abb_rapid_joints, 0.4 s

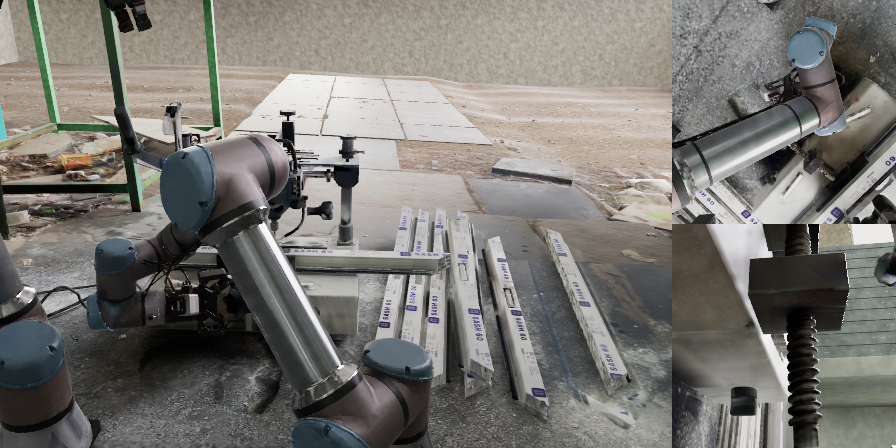R joints 146 -52 91 -48 -146 -95, 318 2 150, 37 -93 -9, 1 -10 100, 87. L joints 38 -99 37 -42 -94 -1, 262 157 718, 11 -24 -96, 78 62 -7, 87. Camera -765 -224 772, 93 2 -37, 3 -100 1
T_ROB_R: MoveAbsJ [146.0,-52.1,90.6,-47.7,-146.1,-95.4], vmax, fine, tool0;
T_ROB_R: g_MoveTo 87.2;
T_ROB_L: MoveAbsJ [38.1,-98.8,36.5,-42.1,-93.8,-1.3], vmax, fine, tool0;
T_ROB_L: g_MoveTo 87.2;

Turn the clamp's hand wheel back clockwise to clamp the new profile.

T_ROB_R: MoveAbsJ [146.7,-47.1,87.9,-35.6,-148.1,-86.9], vmax, fine, tool0;
T_ROB_R: g_MoveTo 87.6;
T_ROB_L: g_MoveTo 87.6;
